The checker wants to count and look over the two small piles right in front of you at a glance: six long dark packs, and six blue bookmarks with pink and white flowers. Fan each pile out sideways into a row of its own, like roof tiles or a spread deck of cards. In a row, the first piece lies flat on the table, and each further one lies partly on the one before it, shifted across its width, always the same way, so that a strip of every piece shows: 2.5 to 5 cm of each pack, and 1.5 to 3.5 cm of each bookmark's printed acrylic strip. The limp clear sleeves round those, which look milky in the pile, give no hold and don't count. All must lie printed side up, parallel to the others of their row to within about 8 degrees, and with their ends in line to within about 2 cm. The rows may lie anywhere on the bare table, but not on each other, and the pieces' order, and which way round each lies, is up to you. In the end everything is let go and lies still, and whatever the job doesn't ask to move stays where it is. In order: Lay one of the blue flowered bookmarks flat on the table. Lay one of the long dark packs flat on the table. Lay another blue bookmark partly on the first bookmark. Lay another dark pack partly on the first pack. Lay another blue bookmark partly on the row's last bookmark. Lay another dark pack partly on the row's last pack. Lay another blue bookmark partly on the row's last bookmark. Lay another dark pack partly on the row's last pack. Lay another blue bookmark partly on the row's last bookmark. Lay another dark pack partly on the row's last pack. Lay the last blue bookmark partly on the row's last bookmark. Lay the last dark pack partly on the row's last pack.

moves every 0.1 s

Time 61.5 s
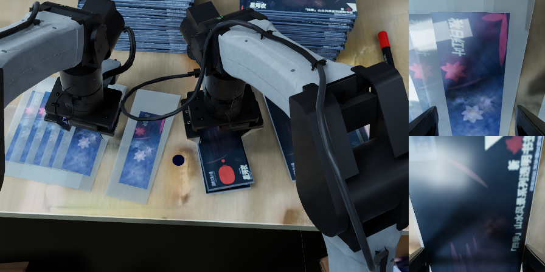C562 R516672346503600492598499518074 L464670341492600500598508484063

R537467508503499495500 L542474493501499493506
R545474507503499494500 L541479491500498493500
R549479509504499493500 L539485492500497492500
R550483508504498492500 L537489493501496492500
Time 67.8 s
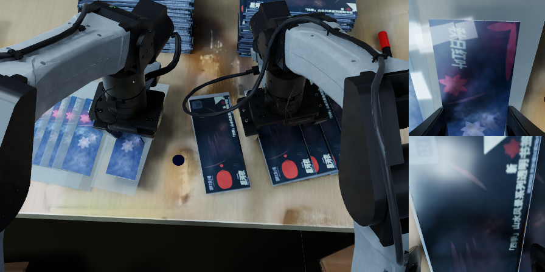C562 R543675351515599496597486518088 L480668338500600498599500488047

L460490510503499508500
L468495509503500508500
L478495506503501506500
L483500505503501504500
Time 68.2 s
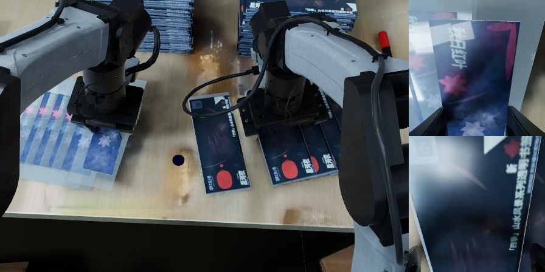C562 R543675351515599496597486518088 L472668339494600499599506489047

L486504505503501502500
L488504506503500502500
L491503508503500501500
L494503508504500501500
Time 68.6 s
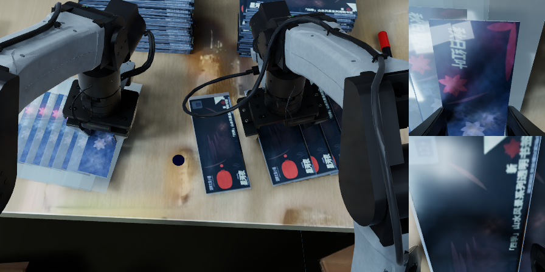C562 R543675351515599496597486518088 L470670339493600499599507488047

L494506507
L494507505
L494506506
L494506506
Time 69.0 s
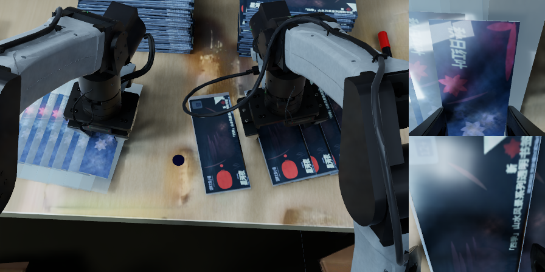C562 R543675351515599496597486518088 L470672340494600501599506488047

L494507505
L494505504
L494503504
L494501504
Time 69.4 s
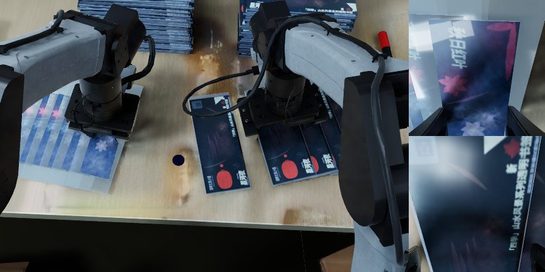C562 R543675351515599496597486518088 L470673340494600501599506488047

L494501504
L493501503
L494501503
L496501502
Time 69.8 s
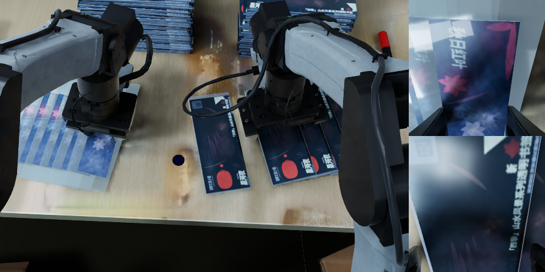C562 R543675351515599496597486518088 L468674341493600502599507489047

hold
hold
hold
hold
L501500500499500500515
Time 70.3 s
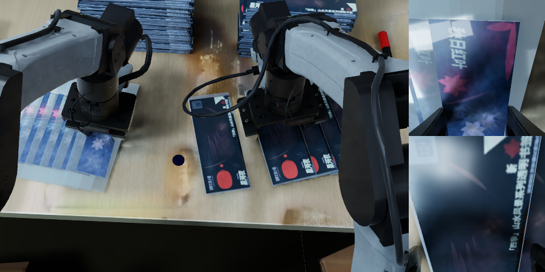C562 R543675351515599496597486518088 L468674341492600502599508488049

L501500500499500500515
L501499500500500500510
L501498500
L501497500
L501497500
R500491500 L501491500
R500482500 L501486501
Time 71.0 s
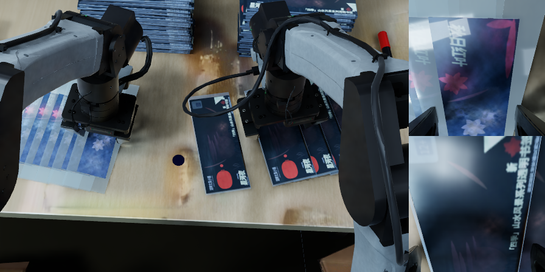C562 R543675350515599495597486519088 L468674340492600500599508488061

R489469499500500501500 L500477500
R478457500501500503500 L500469502
R465464499501500505506 L498466501
R455478494500500506506 L496465500503500498500
